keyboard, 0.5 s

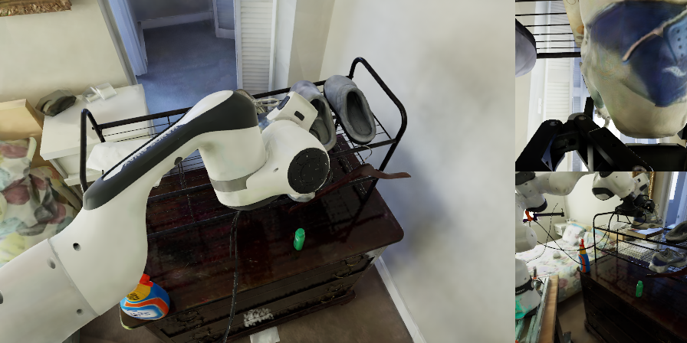R -6 548 557, -24 51 83, -96 -1 -27, 71. Camera 997, 1 81 59, 100 -1 0

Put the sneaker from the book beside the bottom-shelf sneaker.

> x40
